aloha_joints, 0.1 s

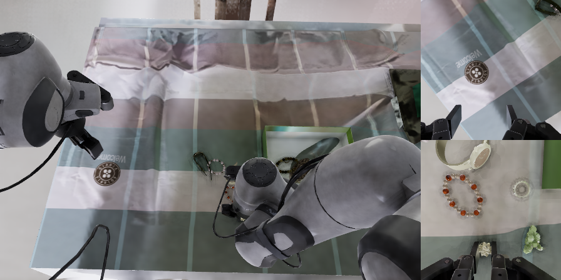R joints 12 13 15 -156 -18 169 45, 332 -97 13, 1 0 -100, 0 -100 0, 19. L joints 6 -19 -6 -144 -2 125 36, 427 308 256, 0 0 -100, -58 -82 0, 63. Camera 69 -7 964, 48 1 -88, 3 -100 0
[0.103, -0.332, -0.100, -2.509, -0.035, 2.177, 0.637, 0.71, 0.214, 0.228, 0.267, -2.731, -0.322, 2.949, 0.782, 0.21]

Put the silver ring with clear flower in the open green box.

[0.103, -0.332, -0.100, -2.509, -0.035, 2.177, 0.637, 0.70, 0.082, 0.065, 0.433, -2.749, -0.075, 2.806, 0.568, 0.00]
